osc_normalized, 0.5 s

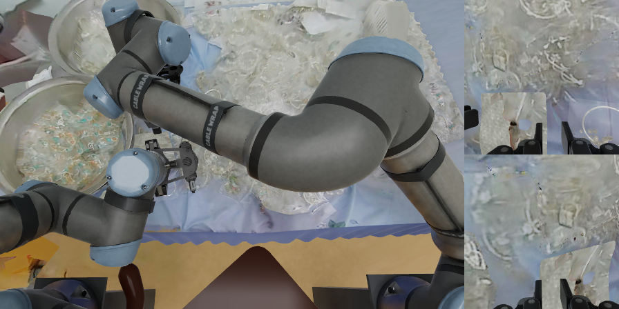R 461 215 32, -36 -6 -93, -92 -15 37, 22. L 342 192 36, 38 8 -92, -91 -18 -38, 22. Camera 65 17 766, 39 -1 -92, -1 -100 1

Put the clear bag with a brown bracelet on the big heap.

[0.000, -0.001, -0.014, -0.001, 0.000, -0.010, 0.50, 0.055, 0.010, -0.016, 0.002, -0.010, -0.014, 0.50]
